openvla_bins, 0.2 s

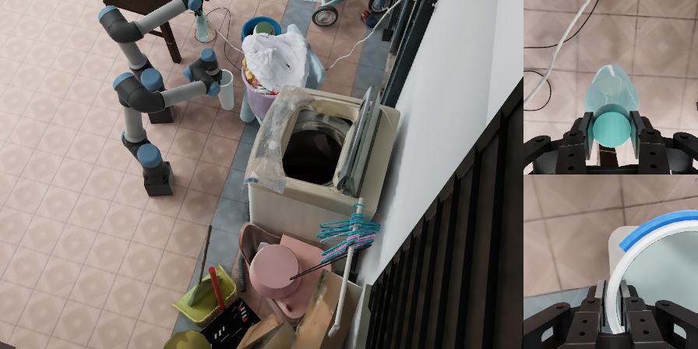R -248 -504 2909, 11 41 91, 38 -86 34, 10. L -354 -933 2924, 0 46 89, -19 87 -45, 29. Camera 2698, 0 -46 -89

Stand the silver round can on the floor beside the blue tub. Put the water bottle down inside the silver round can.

131 88 149 128 123 121 1 128 128 128 128 128 128 0
